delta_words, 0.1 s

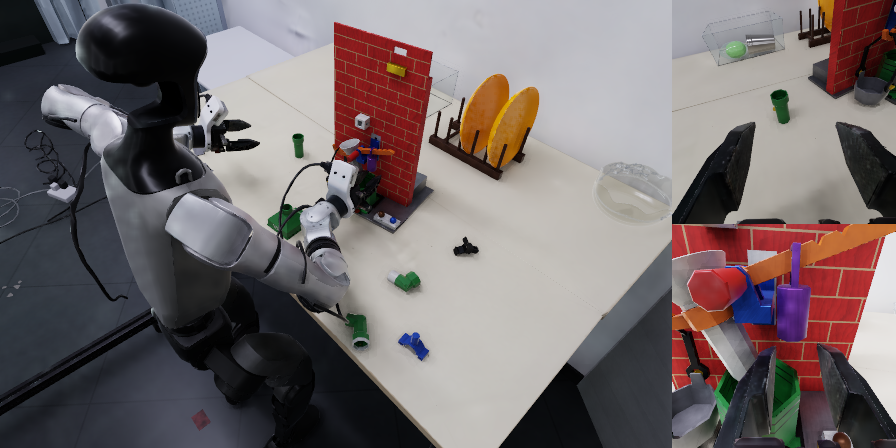R 72 589 713, 64 -5 76, 76 -4 -65, 28. L -193 564 832, 85 25 45, 43 14 -89, 59. Camera 683, 0 72 70, 100 0 0

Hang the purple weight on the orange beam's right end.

R left 1 up 2 away 1 tipleft 1 open 1 L right 0 open 1
